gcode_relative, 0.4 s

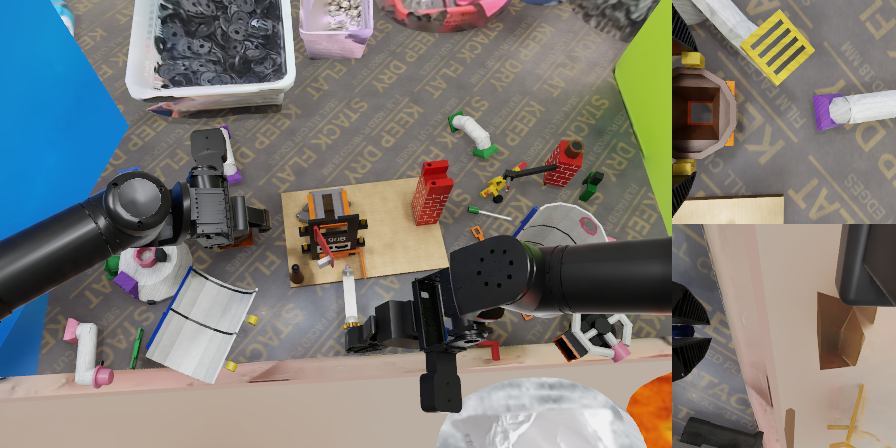R 316 -31 57, -4 56 -82, -4 82 57, 10. L 518 183 47, 26 3 -97, 13 -99 0, 89. Camera 146 3 873, 42 0 -91, 0 -100 0

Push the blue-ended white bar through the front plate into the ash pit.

T1 G91 G1 X11.4 Y-1.7 Z0.5 A0.2 B-0.4 C2.3 S0.0
T2 G91 G1 X0.0 Y0.0 Z0.0 A0.0 B0.0 C0.0 S48.0
